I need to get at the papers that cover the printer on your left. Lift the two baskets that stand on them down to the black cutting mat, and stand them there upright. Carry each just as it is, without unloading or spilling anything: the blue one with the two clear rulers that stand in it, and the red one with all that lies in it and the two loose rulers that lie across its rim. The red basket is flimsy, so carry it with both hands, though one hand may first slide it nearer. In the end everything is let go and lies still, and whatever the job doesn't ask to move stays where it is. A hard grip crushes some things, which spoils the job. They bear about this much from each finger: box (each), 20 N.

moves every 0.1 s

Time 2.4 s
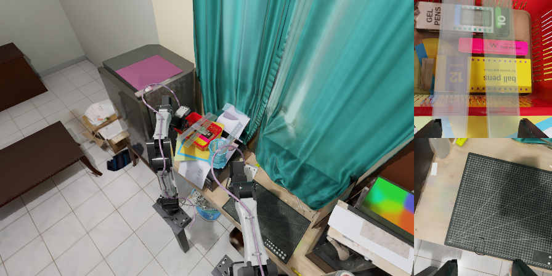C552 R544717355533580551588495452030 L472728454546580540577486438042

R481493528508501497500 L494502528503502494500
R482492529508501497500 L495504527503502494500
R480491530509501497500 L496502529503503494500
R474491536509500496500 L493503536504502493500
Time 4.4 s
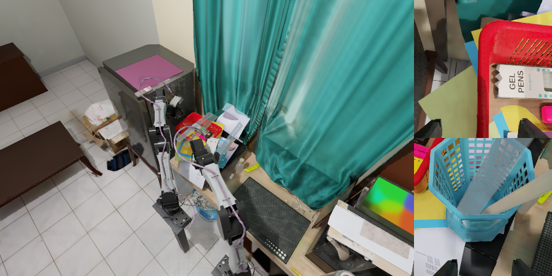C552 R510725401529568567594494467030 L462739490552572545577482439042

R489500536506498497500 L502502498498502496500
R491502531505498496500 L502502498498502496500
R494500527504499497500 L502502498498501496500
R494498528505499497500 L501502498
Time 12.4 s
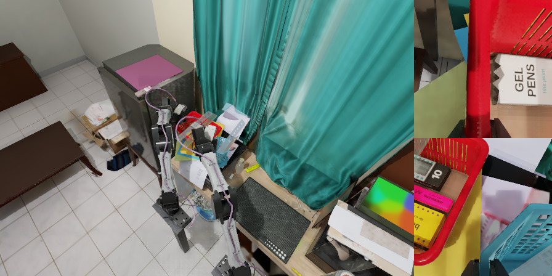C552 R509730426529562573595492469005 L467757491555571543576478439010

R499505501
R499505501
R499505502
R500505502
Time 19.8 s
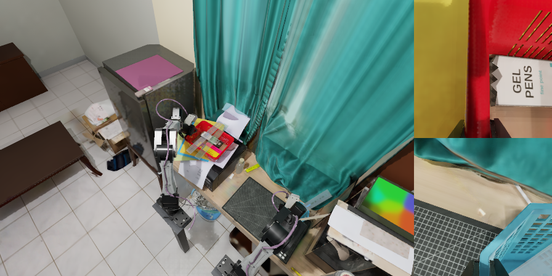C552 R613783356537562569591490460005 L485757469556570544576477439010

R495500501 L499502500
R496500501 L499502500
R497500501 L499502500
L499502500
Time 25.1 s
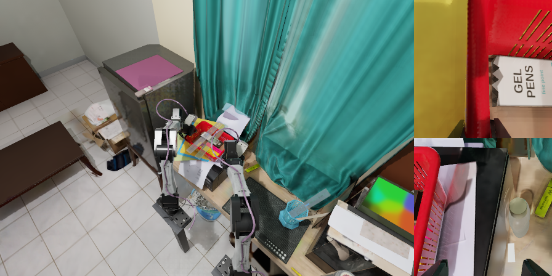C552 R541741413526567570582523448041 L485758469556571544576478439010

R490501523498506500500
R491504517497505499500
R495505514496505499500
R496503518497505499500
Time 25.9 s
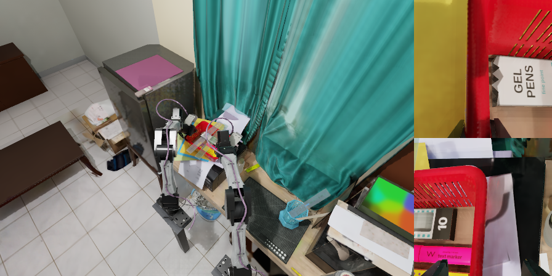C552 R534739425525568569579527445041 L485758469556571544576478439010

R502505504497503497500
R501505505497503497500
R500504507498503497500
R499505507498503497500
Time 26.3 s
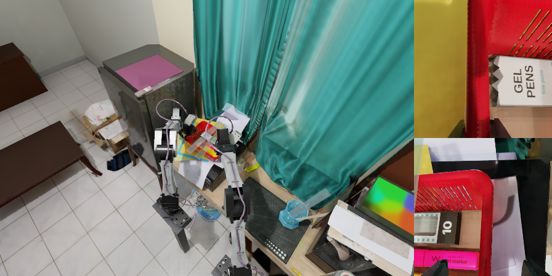C552 R534739427525568569579527445041 L485758469556571544576478439010

R499506504498503497500
R501506502498503497500
R503506500498503497500
R504505500498503496500
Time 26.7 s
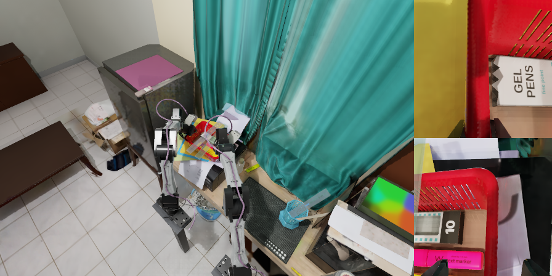C552 R533740428524569568579527444041 L485758469556571544576478439010

R504504500498503496500
R504504500498503496500
R503504499498502497500
R502503499
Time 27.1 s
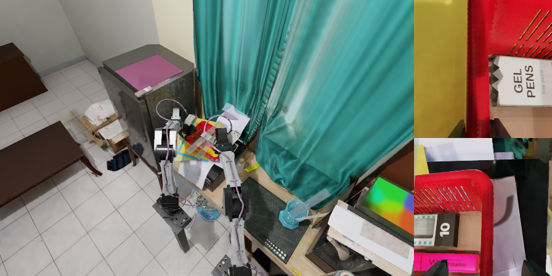C552 R533741428528569567578524443041 L485758469556571544576478439010

hold
hold
hold
hold
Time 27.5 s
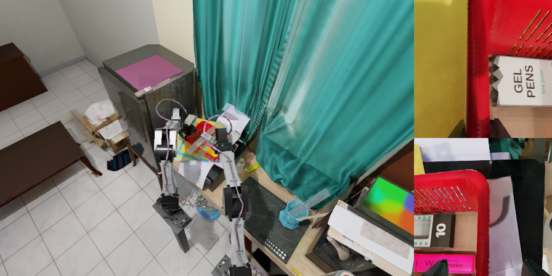C552 R534741428529569566578523442041 L485758469556571544576478439010

hold
R499505502
R499511503500501500500
R497525507
R495538511500502500500
R495533510
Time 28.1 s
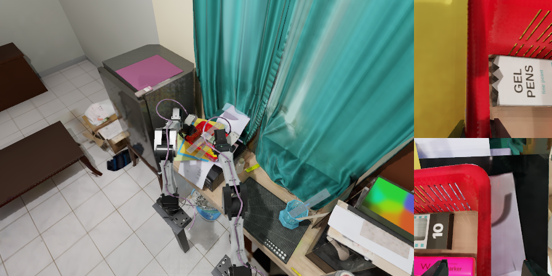C552 R533747430529570565578522441041 L485758469556571544576478439010

R496533508
R497528508501502501500
R499518507503502501500
R499515506502502501500
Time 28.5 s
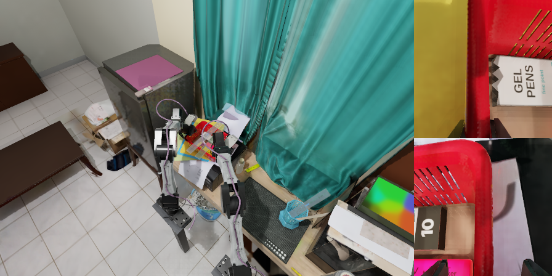C552 R532754432530570565577522440041 L485758469556571544576478439010

R499511504
R499508503502501501495
R499505503502501500495
R499504502502501500491
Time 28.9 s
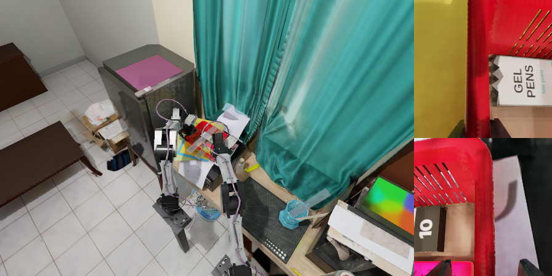C552 R532756432530570565576523440035 L485758469556571544576478439010

R500504501501500500494
R500505501500500500491
R501506500500500500494
R501506500500500500491
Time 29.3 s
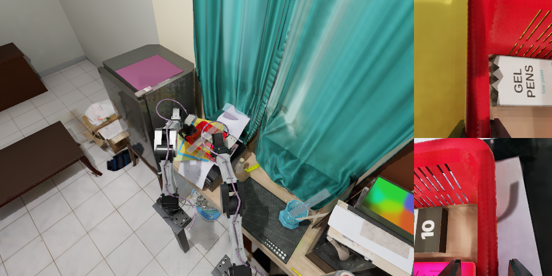C552 R531756433530569565576523440026 L485758469556571544576478439010

R501506500500500500494
R500504500500500500477
R500501501500500500480
R501501501500500500490
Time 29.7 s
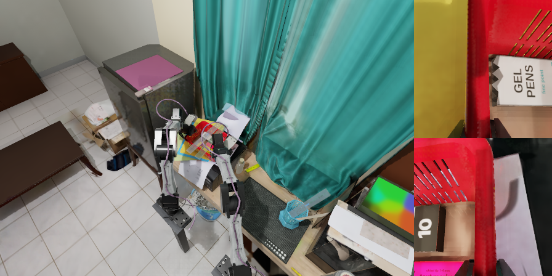C552 R531757433530569565576523440011 L485758469556571543576478439010

R501500501500500500490
R500501501500500500490
R500497500 L500497499
R501494499 L501493499
R502486498 L501485497
R503478496 L502477496
R503475496 L503474495
R502472496 L503471496
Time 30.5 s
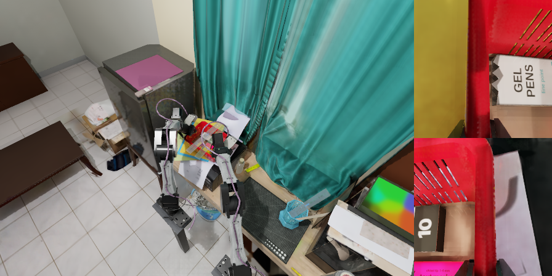C552 R531756432529571564576523440011 L484757468555573542577477440010

R502474497 L504472498
R503476498 L505474499503501498490
R503478498 L505477499503501498490
R503478498 L506477499503501498490
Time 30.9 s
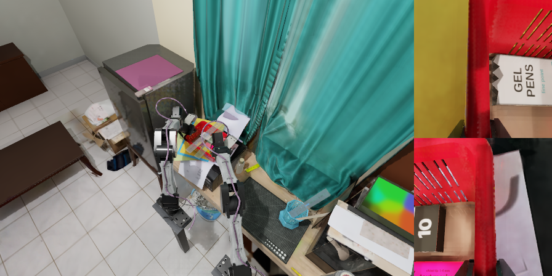C552 R531756432529571564576523440011 L484756467554573542577477441010

R503477498 L506477499504501497490
R504477498503501499490 L506477500504501497490
R504478499503501499490 L506478500504501497490
R504481498 L507482500503502497490
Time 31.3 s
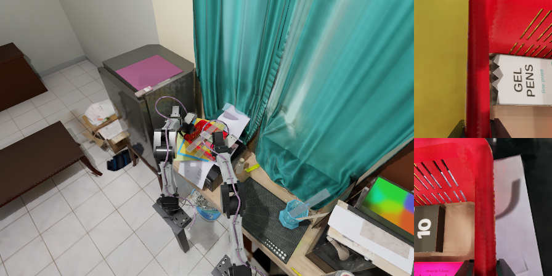C552 R531753432529570565577524440011 L484753467553573543578478441010

R503487498 L507488501502502497490
R503492498 L507495501501502497490
R502497499 L505500500
L503501500
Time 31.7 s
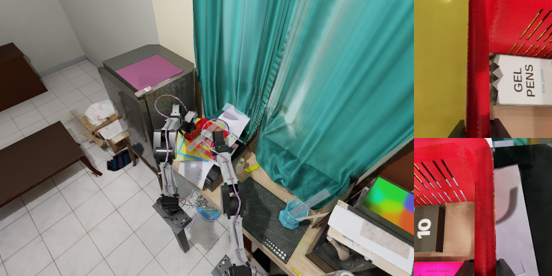C552 R531750432530569565576524440011 L485750467554572543577478440010

L502502501
L502502501
L502502501
L502502501
L502502500
L501502500
L501502500
R499502500 L501503500
R499502500 L501503500
R499502500 L501503500
R499502500 L501503500
R499502500 L501503500
R499502499 L500503499
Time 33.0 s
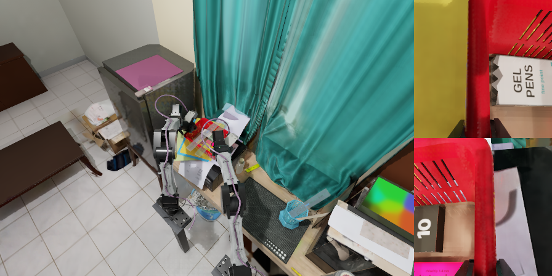C552 R532749432531569566576524440011 L485750468555571544576478440010

R502501496 L503502496
R505500492500500500490 L505500492
R512501481 L512500481
R518499474 L517497473
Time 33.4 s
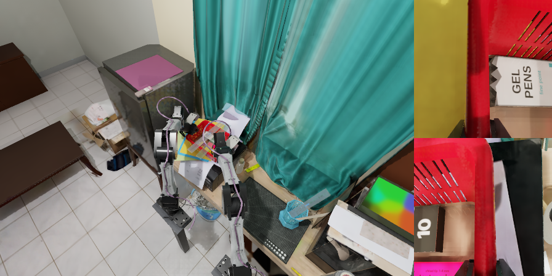C552 R535752427532571563575522437011 L489753464558571540574475438010

R521494469 L520491467
R522490471505498499490 L520485468504498502490
R521491474506498499490 L518484470505497502490
R520494475505498500490 L517487471505496503490
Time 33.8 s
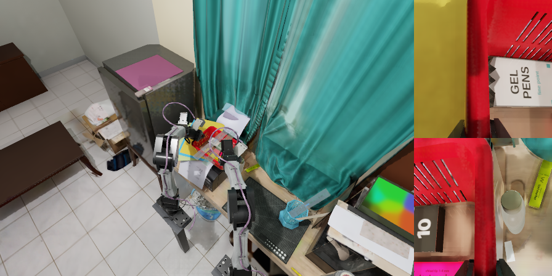C552 R542750415533571562574521436011 L497752453560570538572473437010

R520498475504498500490 L517491470504496504490
R521498473504498500490 L518492470504496504490
R514498484505498500490 L511492480504496504490
R513498484505498499490 L511491480504496504490
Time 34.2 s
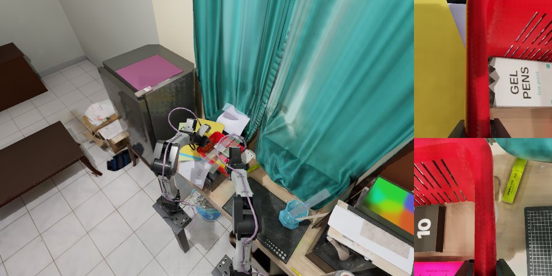C552 R550750403533572561573521435011 L506751441560570538572472436010

R514498482505498499490 L511492478504496504490
R519500473504498499490 L516494470503496504491
R514498482503498499490 L511494478503496503490
R515497483504497499490 L511493479503496503490
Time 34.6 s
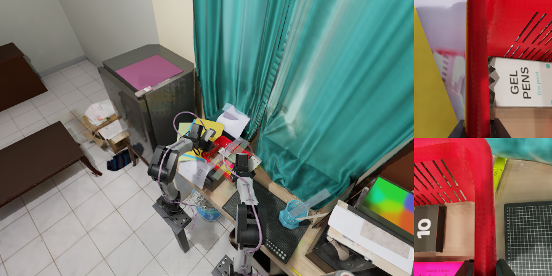C552 R557750393534571561573522435011 L513750432561570538571473435010

R515499482504497499490 L512494477503496503490
R519502473503498499490 L517497469503496504490
R514499481503497499490 L511496477503496503490
R514498484504497498490 L511494479503495503490
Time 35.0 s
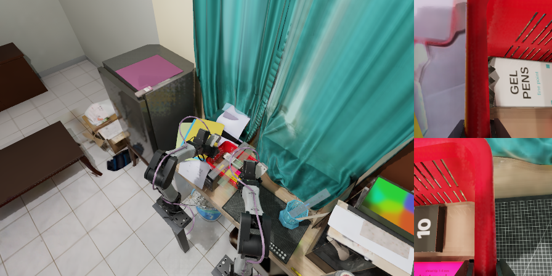C552 R563750383534572561572522434011 L519751422561570537571473435010

R516498482504497498490 L512494478504495503490
R520499475504497498490 L517495471503496503491
R514498483504497498490 L511495479503495502490
R514498485504497498490 L510495480504495502490
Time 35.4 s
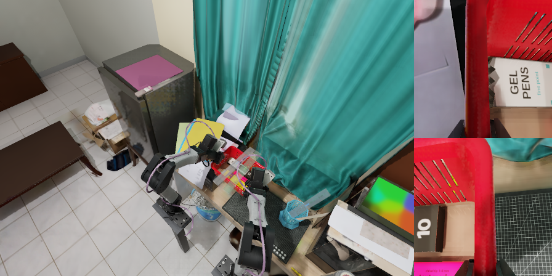C552 R570750373534572560571522433011 L526750413561571536570474434010

R516499483504497497490 L512496478504495502490
R520500475504497498490 L517497471504495502490
R515498483504497497490 L512495480504495502491
R515500486505496497490 L511497481504495501491
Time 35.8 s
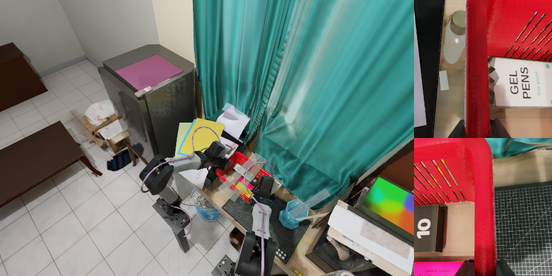C552 R576751363535573560570522432011 L533751403561571535570474433010

R517503485505497497490 L512501480504495501490
R520507478505496497490 L517505473504495501491
R516503486505496496490 L512502482504495501491
R516508490505496496490 L512508486504495500490
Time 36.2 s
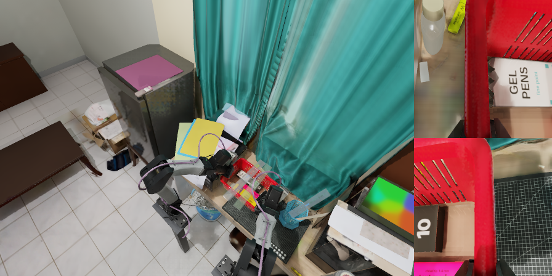C552 R581754354534573560570523432011 L538753393560572535570474433010

R517515490505497495490 L513516487504495500491
R519523485504497496490 L516524481504495500491
R514515491504497495490 L512517488504495500491
R512516500505497494490 L509517496505495499491
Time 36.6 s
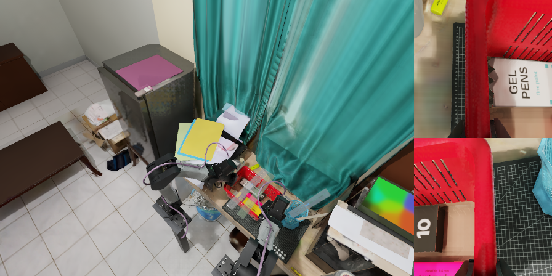C552 R586762345533574558569523431011 L543761386559573533569474433010

R512521506507497493490 L508522502507495498491
R511532504506497494490 L507532501506495499491
R508538505506497495490 L505539501505495500491
R508534509507496494490 L505536505507495498491
